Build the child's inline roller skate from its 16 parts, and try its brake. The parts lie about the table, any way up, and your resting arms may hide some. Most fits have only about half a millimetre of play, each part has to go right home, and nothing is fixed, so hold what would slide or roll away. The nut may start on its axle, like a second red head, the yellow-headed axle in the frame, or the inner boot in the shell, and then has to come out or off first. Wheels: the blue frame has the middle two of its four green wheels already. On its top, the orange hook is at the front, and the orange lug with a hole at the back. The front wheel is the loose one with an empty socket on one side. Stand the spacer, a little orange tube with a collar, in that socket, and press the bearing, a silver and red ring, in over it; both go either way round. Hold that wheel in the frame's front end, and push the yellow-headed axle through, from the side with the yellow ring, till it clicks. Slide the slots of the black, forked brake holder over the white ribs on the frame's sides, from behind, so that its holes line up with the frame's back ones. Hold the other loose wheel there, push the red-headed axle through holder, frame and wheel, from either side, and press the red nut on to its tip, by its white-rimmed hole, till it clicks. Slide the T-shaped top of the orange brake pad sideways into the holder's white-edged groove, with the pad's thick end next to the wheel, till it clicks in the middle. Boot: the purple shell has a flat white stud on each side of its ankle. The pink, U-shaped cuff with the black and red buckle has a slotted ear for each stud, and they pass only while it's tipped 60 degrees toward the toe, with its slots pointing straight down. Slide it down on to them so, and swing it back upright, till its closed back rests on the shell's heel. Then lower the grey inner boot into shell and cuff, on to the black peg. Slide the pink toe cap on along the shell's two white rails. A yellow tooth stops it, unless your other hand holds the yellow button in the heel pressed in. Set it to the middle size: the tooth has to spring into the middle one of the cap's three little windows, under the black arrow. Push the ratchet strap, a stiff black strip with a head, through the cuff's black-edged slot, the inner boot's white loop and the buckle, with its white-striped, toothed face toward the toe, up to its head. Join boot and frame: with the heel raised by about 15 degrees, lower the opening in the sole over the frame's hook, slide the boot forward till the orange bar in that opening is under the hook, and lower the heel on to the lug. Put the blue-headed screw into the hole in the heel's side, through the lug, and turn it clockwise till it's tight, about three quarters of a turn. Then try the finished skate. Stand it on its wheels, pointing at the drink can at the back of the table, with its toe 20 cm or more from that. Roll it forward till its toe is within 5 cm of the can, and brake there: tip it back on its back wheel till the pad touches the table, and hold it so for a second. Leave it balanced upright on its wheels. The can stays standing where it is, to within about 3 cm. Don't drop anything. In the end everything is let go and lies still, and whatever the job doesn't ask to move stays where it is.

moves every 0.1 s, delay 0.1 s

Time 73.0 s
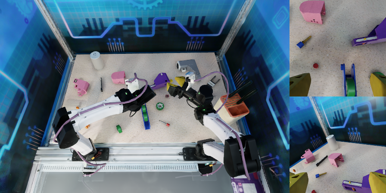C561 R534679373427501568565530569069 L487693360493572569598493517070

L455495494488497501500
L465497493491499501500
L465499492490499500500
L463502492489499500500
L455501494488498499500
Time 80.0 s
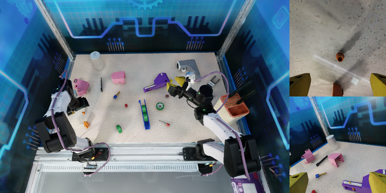C561 R534679373427501568565530570069 L403725352494599513587499549070

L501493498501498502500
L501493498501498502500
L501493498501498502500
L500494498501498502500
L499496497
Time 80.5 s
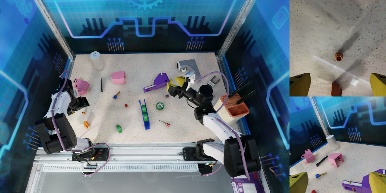C561 R534679373427501568565530570070 L404724352493599514587499549070

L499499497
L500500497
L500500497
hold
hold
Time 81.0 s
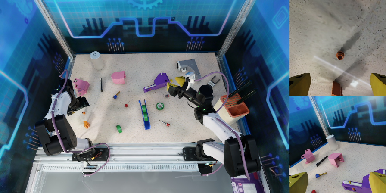C561 R534679373427501568565530570070 L403723351492599514586500551070

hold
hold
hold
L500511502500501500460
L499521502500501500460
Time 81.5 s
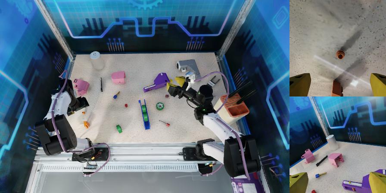C561 R534679373427501568565530570070 L403724351492599513586500551061

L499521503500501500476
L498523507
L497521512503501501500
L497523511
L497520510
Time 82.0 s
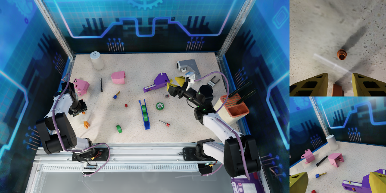C561 R534679373427501568565530570070 L404730349493599511586501551028

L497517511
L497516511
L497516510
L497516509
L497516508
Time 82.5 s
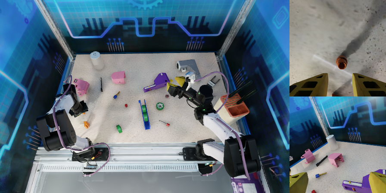C561 R534679373427501568565530570070 L404734350492599512586500551028

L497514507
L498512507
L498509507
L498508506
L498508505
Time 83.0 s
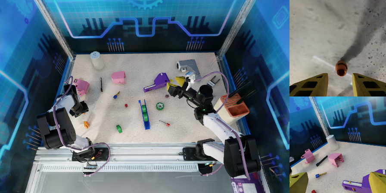C561 R534679373427501568565530570070 L403736351492599513586500551028

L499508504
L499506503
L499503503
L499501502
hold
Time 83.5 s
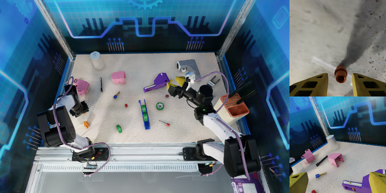C561 R534679373427501568565530570070 L403738352492599513586500550028

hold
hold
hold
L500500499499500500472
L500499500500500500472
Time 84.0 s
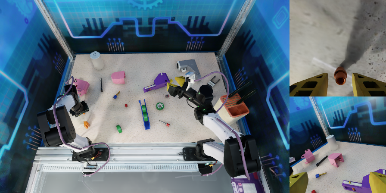C561 R534679373427501568565530570070 L403738352492599514587500550019

L500491500500500500490
L500483500500500500490
L500476500500500500490
L499469502
L499472503
L500478501
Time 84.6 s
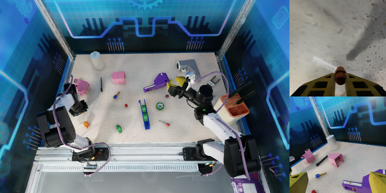C561 R534679373427501568565530570070 L403734353492599514587500550011

L501485499
L500487499
L499486501
L499486502
L499487503
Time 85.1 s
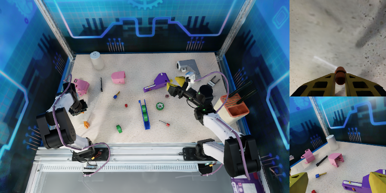C561 R534679373427501568565530570070 L403733352492599513587501550011

L500492502
L500497500
hold
hold
hold
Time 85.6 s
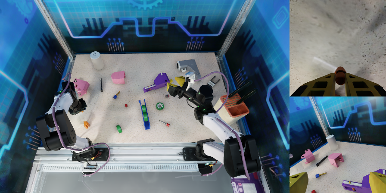C561 R534679373427501568565530570070 L403731352492599514587500550011

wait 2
R509502512500504500500 L510491502500503500490
R517504523500508500500 L520481502500507500490
R525506534500511500500 L530474502500510500490
R527504539501513500500 L535472499499511500490
R525496537503512500500 L532477496497509500490
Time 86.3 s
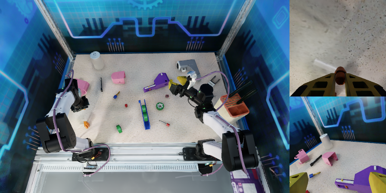C561 R538683379431504573570532564070 L409724355492598517591500541011

R524491535505512500500 L533481494496508500490
R524490534506511500500 L534482494496507500490
R524493534505512500500 L537481494497508500490
R518493526505509500500 L525486495497505500490
R515492522505508500500 L525487495497505500490
